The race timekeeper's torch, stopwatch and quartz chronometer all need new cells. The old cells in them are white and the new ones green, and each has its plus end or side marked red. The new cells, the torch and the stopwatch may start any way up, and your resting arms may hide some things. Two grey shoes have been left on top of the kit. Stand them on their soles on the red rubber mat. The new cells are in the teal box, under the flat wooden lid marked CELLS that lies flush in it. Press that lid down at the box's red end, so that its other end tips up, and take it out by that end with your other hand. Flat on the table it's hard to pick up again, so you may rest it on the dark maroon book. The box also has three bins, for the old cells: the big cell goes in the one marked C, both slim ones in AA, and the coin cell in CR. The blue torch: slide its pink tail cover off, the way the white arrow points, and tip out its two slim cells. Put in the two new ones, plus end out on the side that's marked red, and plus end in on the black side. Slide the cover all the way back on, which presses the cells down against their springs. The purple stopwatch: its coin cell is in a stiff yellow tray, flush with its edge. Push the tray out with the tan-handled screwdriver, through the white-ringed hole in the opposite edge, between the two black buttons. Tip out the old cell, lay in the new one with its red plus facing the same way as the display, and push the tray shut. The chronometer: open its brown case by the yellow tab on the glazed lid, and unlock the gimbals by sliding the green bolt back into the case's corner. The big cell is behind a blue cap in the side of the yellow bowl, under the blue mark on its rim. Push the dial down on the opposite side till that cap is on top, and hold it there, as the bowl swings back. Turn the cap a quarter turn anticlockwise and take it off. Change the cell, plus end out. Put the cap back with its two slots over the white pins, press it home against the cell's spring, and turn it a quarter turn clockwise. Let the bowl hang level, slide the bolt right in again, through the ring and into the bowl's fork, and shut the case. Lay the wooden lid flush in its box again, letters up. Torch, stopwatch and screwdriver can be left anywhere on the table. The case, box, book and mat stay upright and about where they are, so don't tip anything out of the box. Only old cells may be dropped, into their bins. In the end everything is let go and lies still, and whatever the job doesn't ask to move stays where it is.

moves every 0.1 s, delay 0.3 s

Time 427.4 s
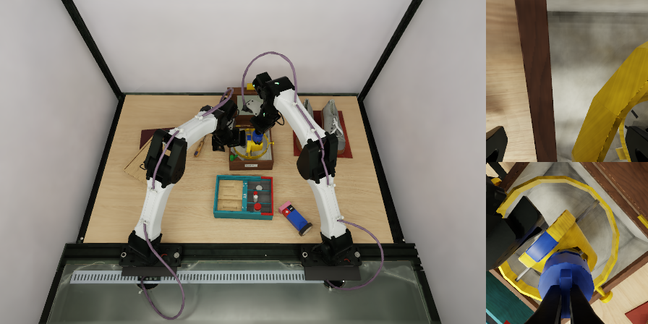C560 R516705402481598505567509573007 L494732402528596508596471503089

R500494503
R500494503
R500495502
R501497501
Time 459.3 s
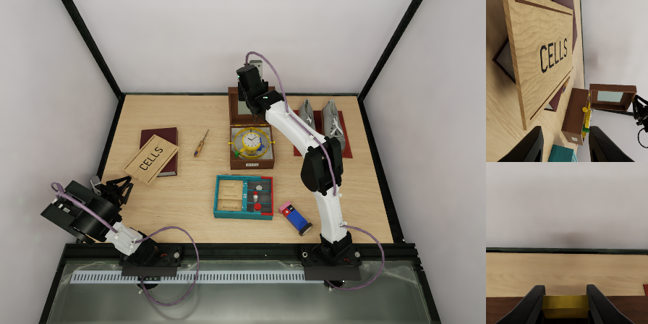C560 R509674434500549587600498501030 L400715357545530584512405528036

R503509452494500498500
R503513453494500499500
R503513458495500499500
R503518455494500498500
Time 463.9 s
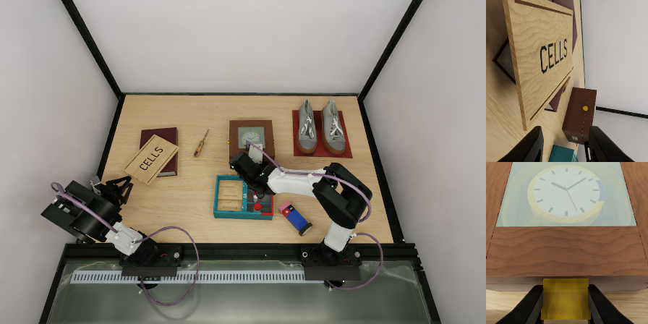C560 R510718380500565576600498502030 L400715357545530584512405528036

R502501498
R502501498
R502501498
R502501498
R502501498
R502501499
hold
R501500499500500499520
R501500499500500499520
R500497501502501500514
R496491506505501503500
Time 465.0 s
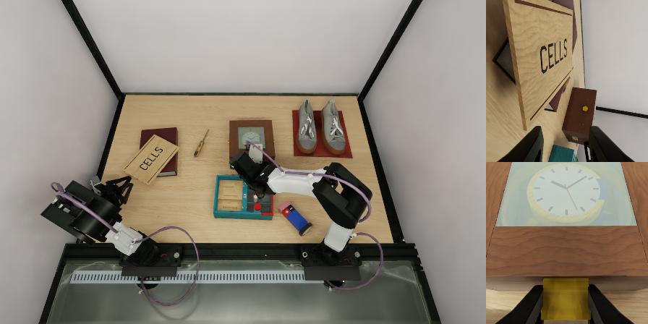C560 R510719379500567574600497503035 L400715357545530584512405528036

R495490508506501503500
R496490508506501503500
R497481496505501503500
R500473483504501502500
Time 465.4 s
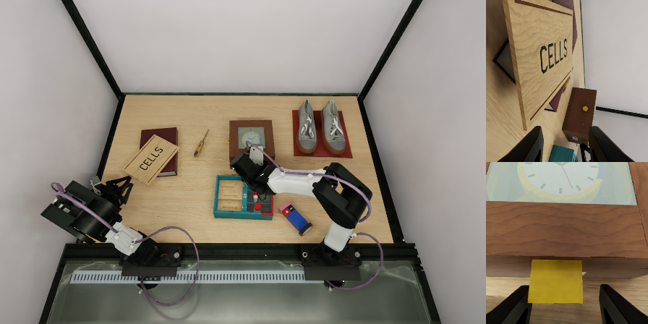C560 R511721378501569572600494504049 L400715357545530584512405528036

R504466472
R518467470497501500500 L501513503
R535475475492502499500 L503526506
R549486480487502496500 L503537508
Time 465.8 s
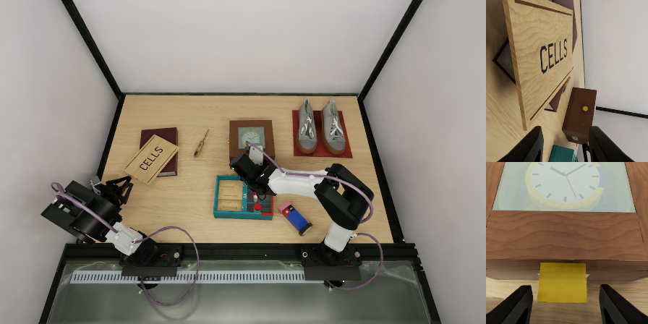C560 R509716375498567574600497505049 L400715357545530584512405528036

R554494481482501496500 L501529508
R552497479480499496500 L495515508
R549499477479497496500 L492503507502499504500
R548500475478495496500 L494500505502499503500
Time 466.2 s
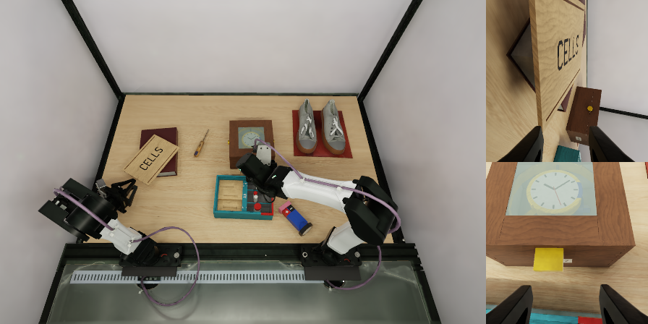C560 R519706370499570571600499502049 L403724357546530583509405530036

R547500474478494496500 L497501503
R546499474478493496500 L499501501
R544496474478493497500
R541493475479492498500
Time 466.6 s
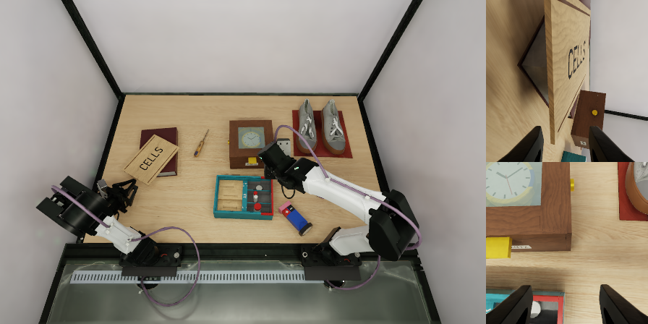C560 R534703367501580560600498501049 L401724359544530584512405528036

R539488477480492500500
R537485478481492501500
R537484478481492502500
R534484478482491502500
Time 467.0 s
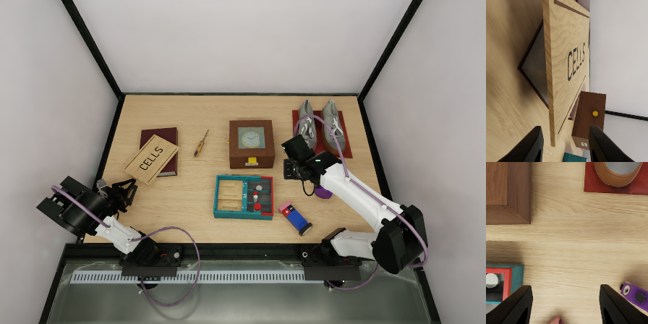C560 R550703362504590544600495502049 L401724359544530585512405528036

R522487480485491502500
R516490481487491502500
R512492483488492502500
R513492486488494503500
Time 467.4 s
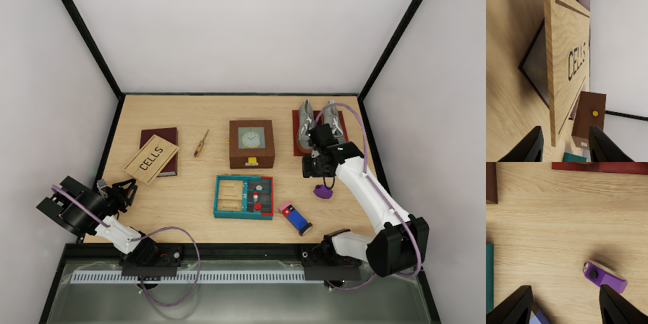C560 R564699359504595531600495503049 L401724359544530585512405528036

R513492489490496502500
R509493490491495503500
R505493490492495503500
R504493492493496503500
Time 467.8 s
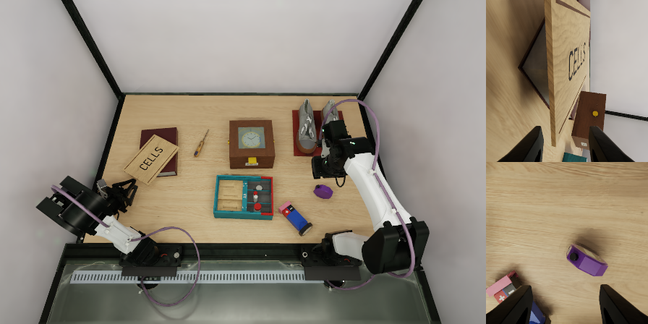C560 R570698356503598522600495507049 L401724359544530585512405528036

R504493493494497503500
R504493493494497503500
R504493494494498503500
R501493495496498503500
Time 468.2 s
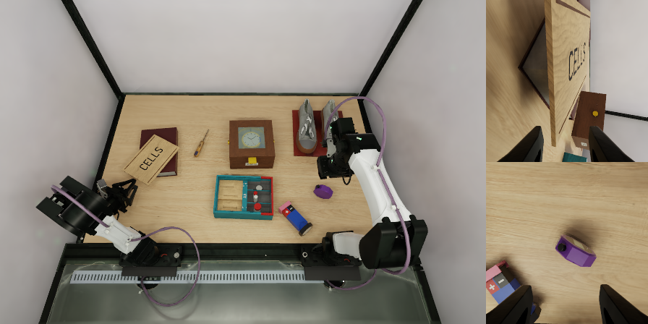C560 R573697355503598518599495509049 L401724359544530585512405528036

R498495496497498503500
R496495496497498504500
R495495496497498504500
R495495497498499504500
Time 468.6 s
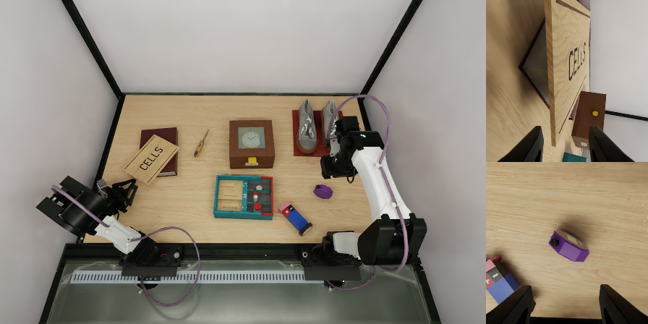C560 R575697354504599515599495510049 L401724359544530585512405528036

R495495497498499503500
R496496498498500503500
R497498498
R498499499
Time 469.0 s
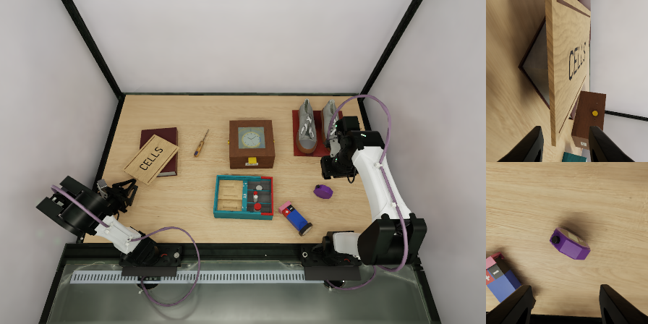C560 R574696353502599515599496511049 L401724359544530584511405528036

R500500499
hold
hold
hold
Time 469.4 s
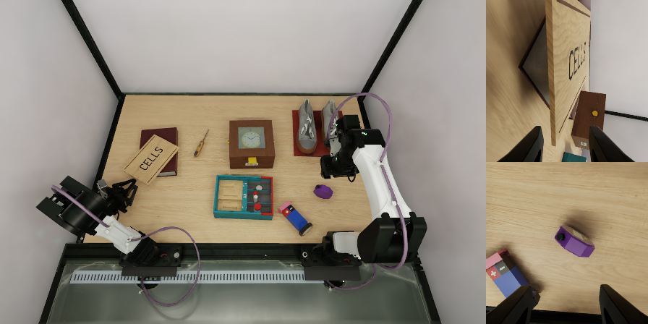C560 R573696353500599512599499511049 L401724359544530584511405528036

hold
L503503508
L506506515
L508508519
L503506520
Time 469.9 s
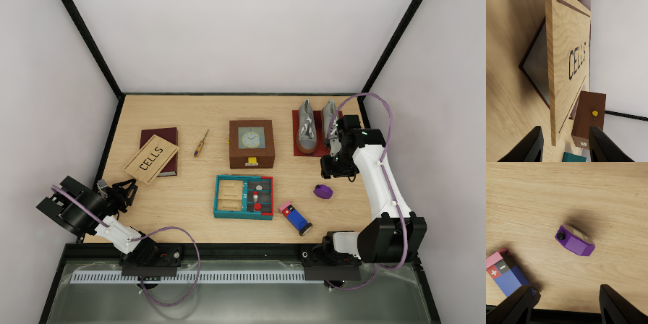C560 R574696353500599512599499511049 L401725359544530584512405528036

L496502520501497502500
L492499516502496503500
L493498514502496503500
L495499511502497502500
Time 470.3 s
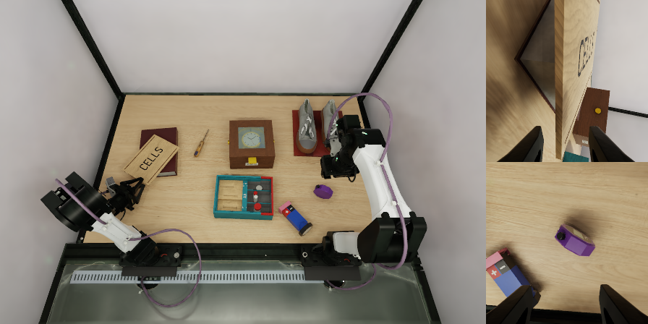C560 R574696353500599512599499511049 L406728363548531582510405530036

L497500511501497502500
L498500512501498502500
L498500512501498502500
L498499510502498502500
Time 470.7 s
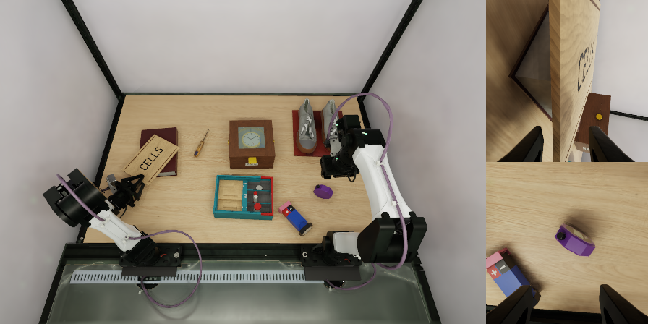C560 R574696353500599512599499511049 L406729366547531583511405529036

L496498507502497502500
L495497505502497502500
L495496504502497502500
L496497503502498502500
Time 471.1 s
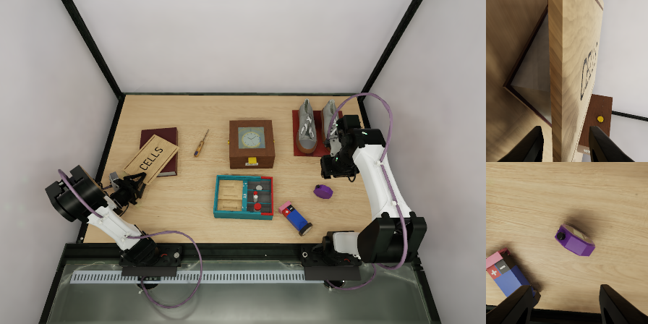C560 R574696353500599512599499511049 L407730368547531583511405530036

L497498502
L497498502
L498499501
hold
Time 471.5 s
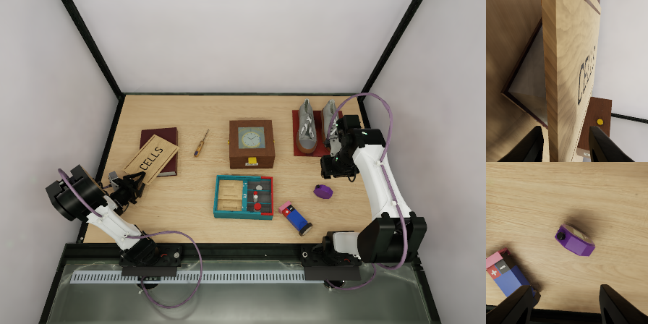C560 R574696353500599512599499511049 L406729369545531584512405528036

hold
hold
hold
L501491500
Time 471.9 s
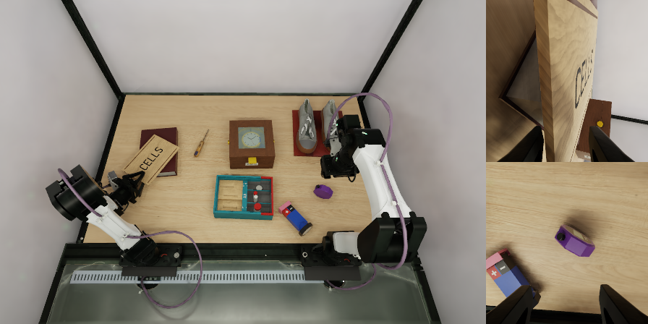C560 R574696353500599513599499511049 L405729369544530584512405528036

L501482501
L502474502
L502469503
L503472504498500498465
L503474504497500497465
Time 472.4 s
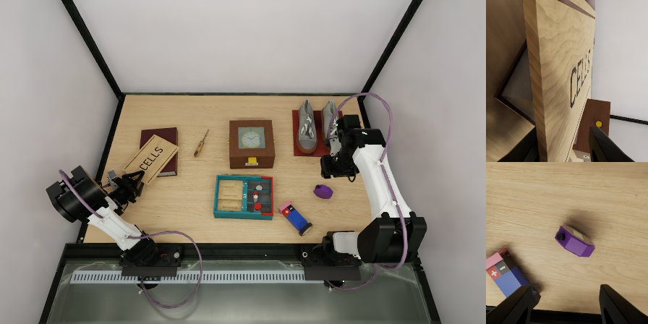C560 R574696353500599513599499511049 L405725370544530585513405527036

L501481505498500497481
L499491504497499498500
L498496503497499498500
L497496503
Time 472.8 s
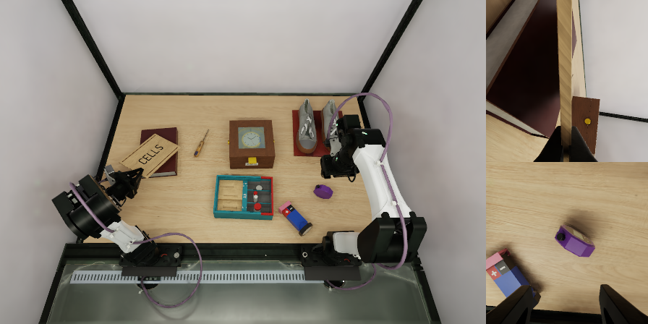C560 R574696353500599513599499511049 L407717370544530585514404526005

L503474500499502499496
L509452498499505499496
L521437493499510499496
L531433488500514499496
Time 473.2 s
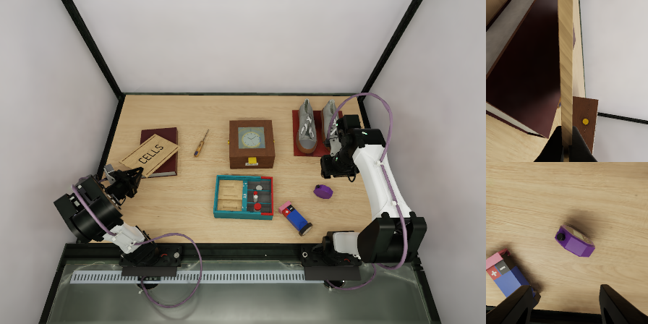C560 R574696353500599513599499511049 L407715370544531584512405529005

L542441482498518496496
L548448477496520493496
L554450474496523493496
L557449473498525493496
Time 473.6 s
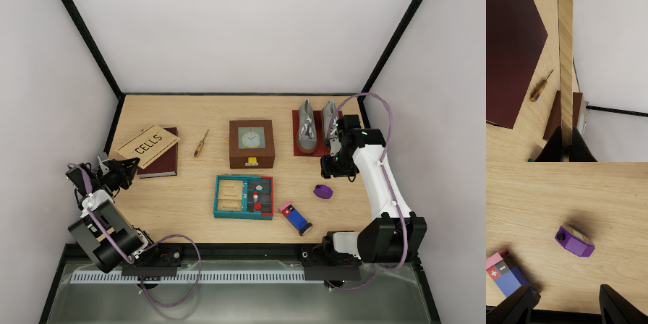C560 R574696353500599513599499511049 L412697370549531581518405526005

L557457472500525494496
L556466471501524493496
L551472472502522494496
L549476474503522494496
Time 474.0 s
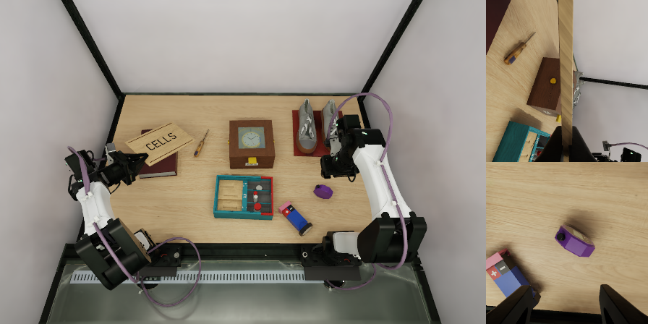C560 R574696353500599513599499511049 L426684365565534568521406527005

L548476476505522495496
L546478478505521494496
L546484478506521494496
L545489479505521493496
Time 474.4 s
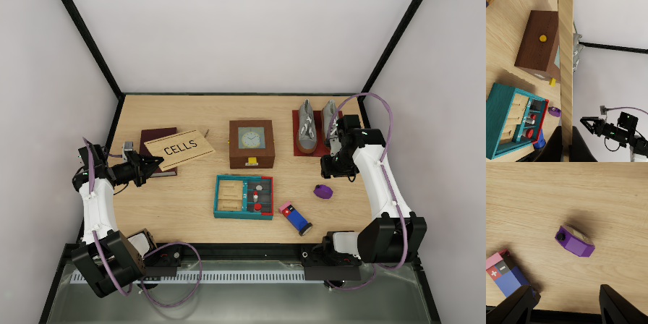C560 R574696353500599513599499511049 L443681357580535549525407526005

L543495481504520493496
L540506482503518493496
L537512484503517493496
L534515486504516493496
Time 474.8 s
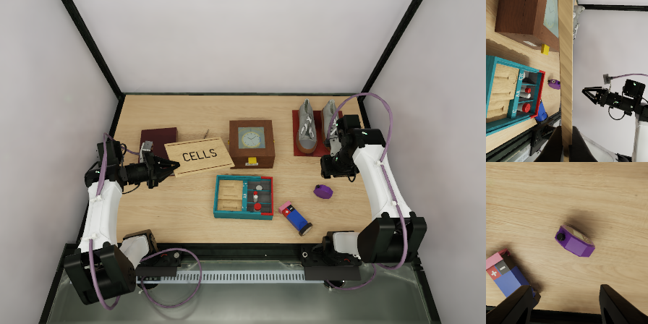C560 R574696353500599513599499511049 L457682351589533532528406519005

L531517490505515494496
L529520492506514494496
L527523494506513494496
L525523494506512495496
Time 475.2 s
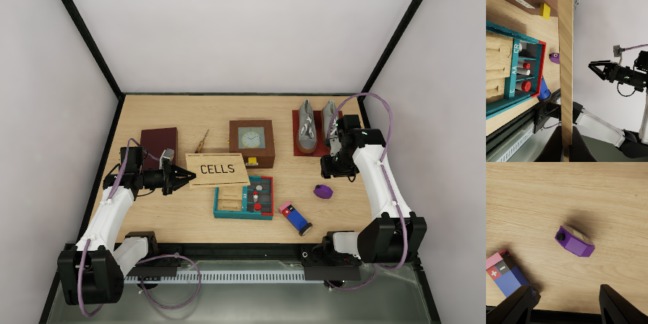C560 R574696353500599513599499511049 L468690345594531516528406517005

L523519496507510495496
L520514498508509495496
L516511499508507495496
L513507501508506496496
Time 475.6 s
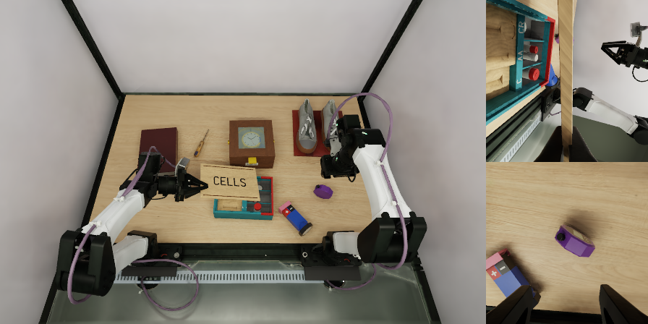C560 R574696353500599513599499511049 L475701341595529504528406516005

L509505502508504496496
L506503502507503497496
L504504501506502497496
L503504501506502497496
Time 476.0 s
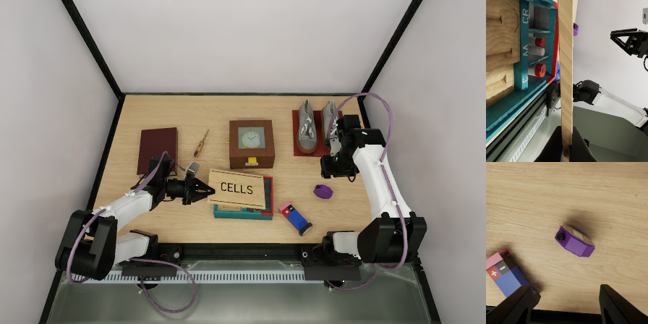C560 R574696353500599513599499511049 L479705341596528499528405513005

L504505500505502497496
L503505500505502498496
L503503500505502498496
L502500500505502498496
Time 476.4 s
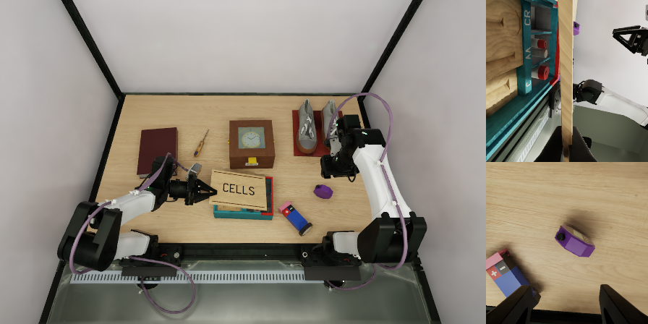C560 R574696353500599513599499511049 L480708341596527499527405512005

L502498500504502498496
L501498499504502498496
L501497499504502498496
L501497499504502498496
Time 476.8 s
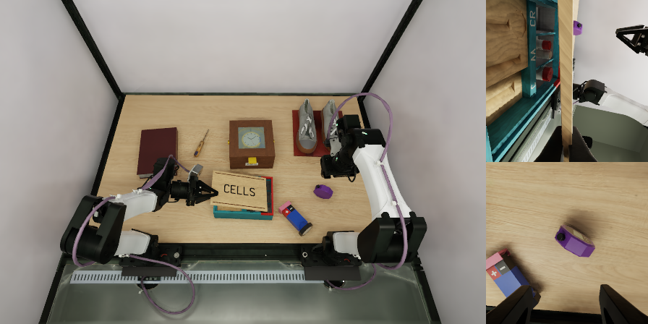C560 R574696353500599513599499511049 L480709341596527499527404511005

L501497499504502498496
L501497498503502498496
L500498498502502498496
L500499497
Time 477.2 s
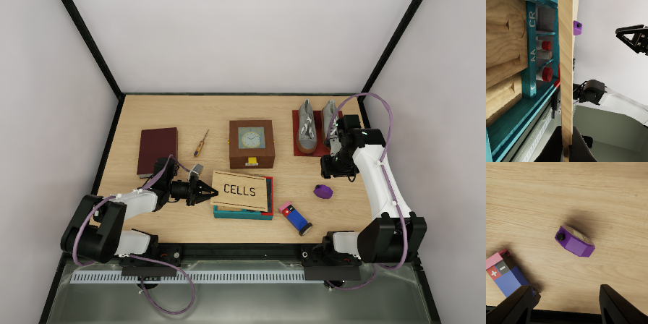C560 R574696353500599513599499511049 L480709341596527499527404510005

L500499497
L500498497
L500498498
hold
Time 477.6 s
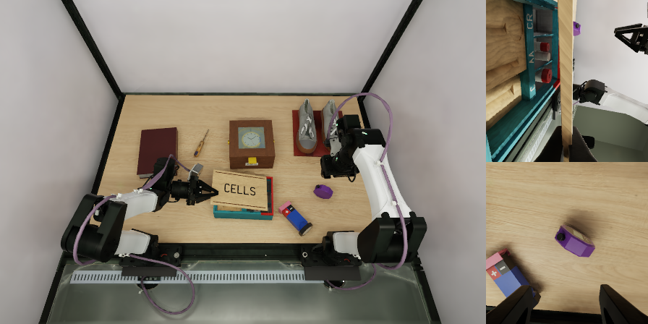C560 R574696353500599513599499511049 L480709341596526499526404508005

hold
hold
hold
hold
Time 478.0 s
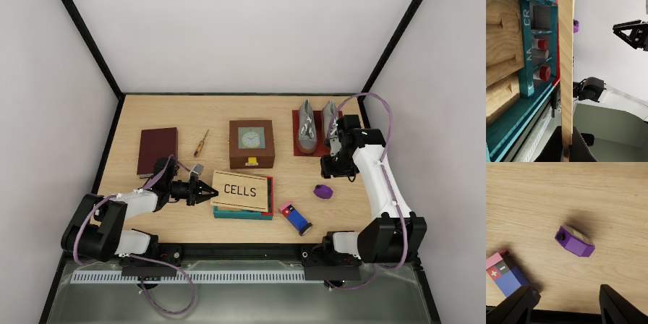C560 R574696353500599513599499511049 L481709341597525498525404508005

L501504503498499500496
L502509505495499499496
L502511505495499499496
L501511503495499499496
L501507502
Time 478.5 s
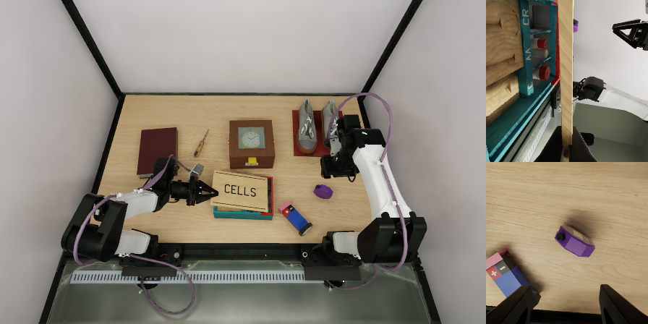C560 R574696353500599513599499511049 L481710341597525498525404508005

L501505502
L500504502
L500502501
L501500504
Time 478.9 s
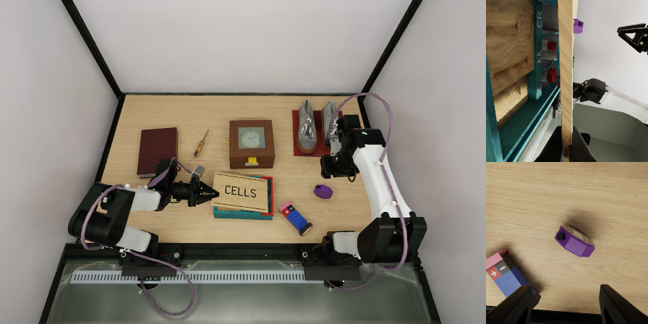C560 R574696353500599513599499511049 L481713342597524497525404511005

L503500507
L503502508500500499496
L504502509502500499496
L504503508505499499496
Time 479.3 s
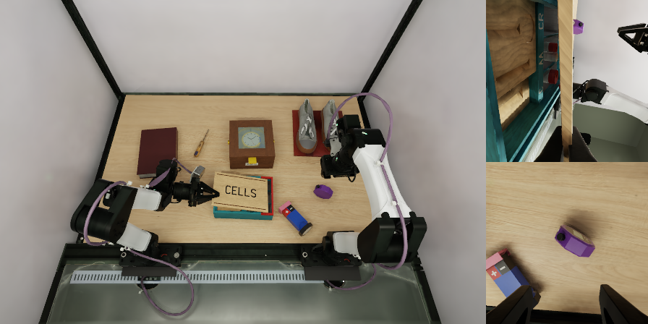C560 R574696353500599513599499511049 L481714342597524497524404511005

L504503506509499499496
L505504505509498498496
L505506503507497498496
L504506503504497498496
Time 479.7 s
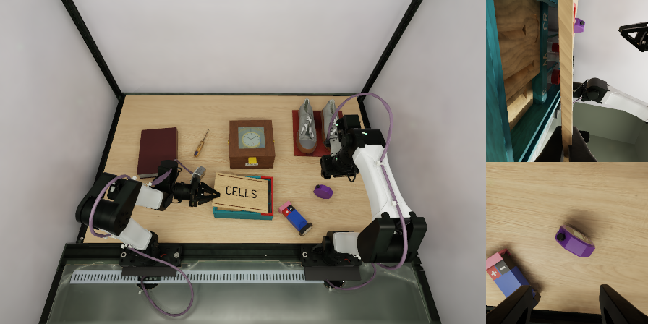C560 R574696353500599513599499511049 L482716342597522496523403509005

L505507502502496498496
L505508502500496498496
L505507502500496499496
L504505503499496500496
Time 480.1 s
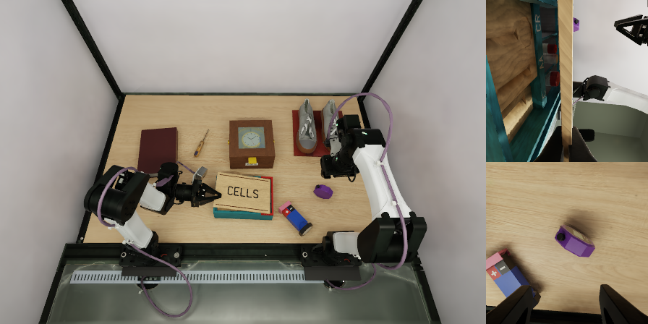C560 R574696353500599513599499511049 L483716342598519496519402502005

L502504504499495501496
L501504505498495502496
L500503507498495502496
L501503507498495502496
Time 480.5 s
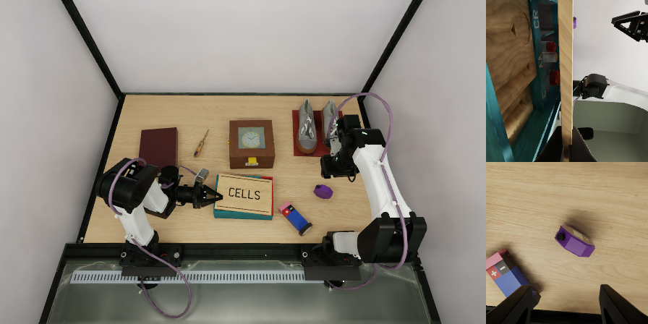C560 R574696353500599513599499511049 L484718340599516495516401501005

L500503507499495502496
L500503506499496502496
L500503505499496501496
L500503504499497501496
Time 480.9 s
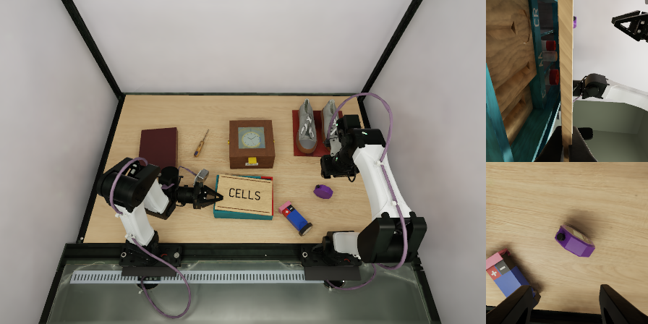C560 R574696353500599513599499511049 L484718341599516496516401501005

L499503504499497501496
L499503502
L499503502
L500503501
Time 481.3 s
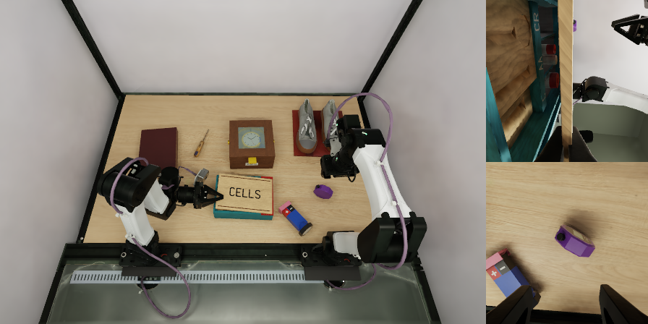C560 R574696353500599513599499511049 L484717341599516497516401502005

L500503501
L500503501
L499503501
L499503501
L500503501
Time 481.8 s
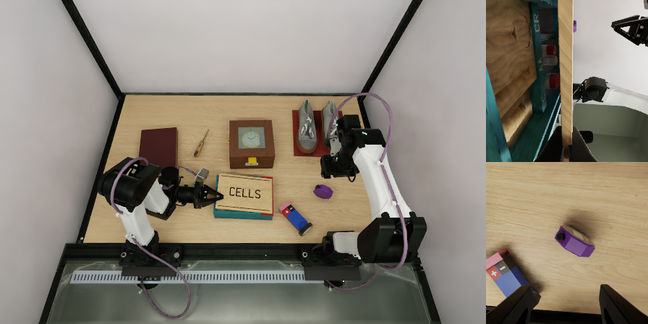C560 R574696353500599513599499511049 L484718341599516497516401502005

L500502500
L500502501
L499502501
L499502501
L500502501
L500502500
L500502500
L499502501499499501514
L499502501499499501508
L500501500499500500506
L502492493503506497500
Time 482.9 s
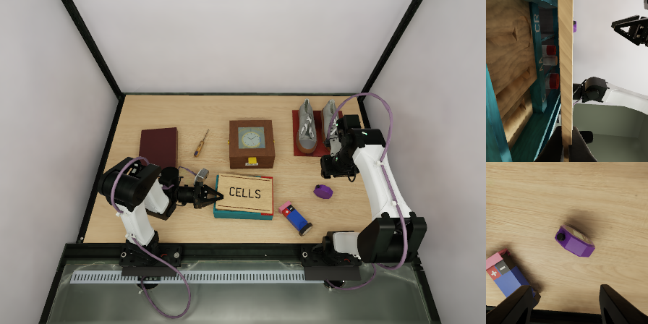C560 R574696353500599513599499511049 L484718342599517498517401502006

L502490492504507496500
L502491492504507496500
L502491493503506496500
L501492493503506504506
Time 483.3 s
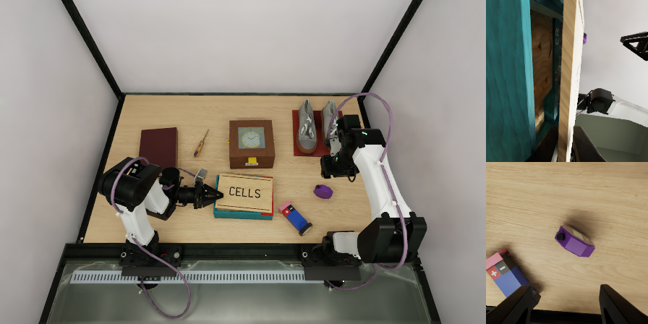C560 R574696353500599513599499511049 L484721344598521504521402507013

L501493495504505513506
L500494497504504521506
L499501499501502527500
L495517496494499531500
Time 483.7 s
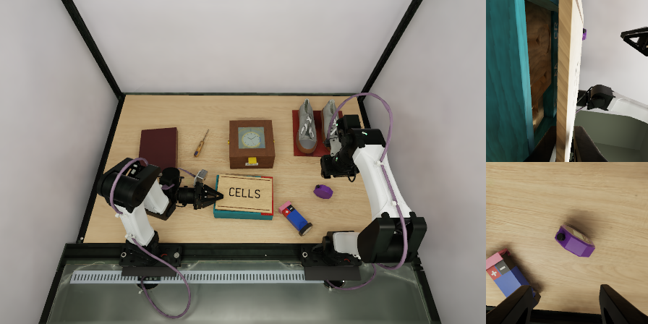C560 R574696353500599513599499511049 L484719342597523501523403504018

L490524494492498533500
L483520493493498525500
L478514496495499517500
L476509497497499510500
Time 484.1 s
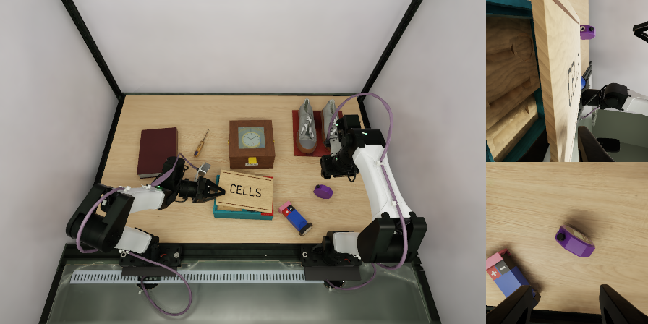C560 R574696353500599513599499511049 L485716343591542500542409497020

L478502501499499505500
L485497504
L489492504
L491490504
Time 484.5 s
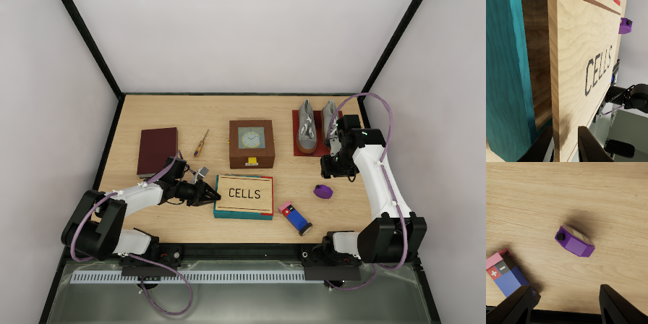C560 R574696353500599513599499511049 L479721341584554498554416503020

L491489504
L492488504
L492487503
L492487502
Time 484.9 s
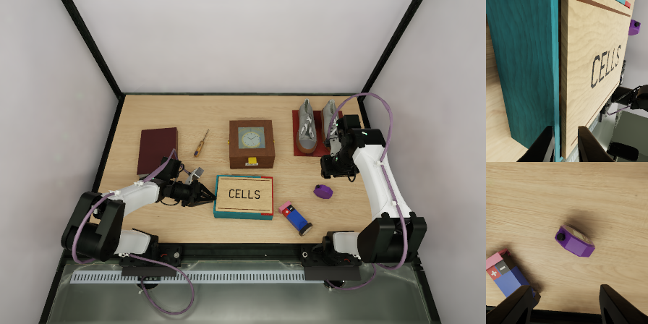C560 R574696353500599513599499511049 L475721341583556499556417503020

L494487502
L497488502
L500489502
L501489503
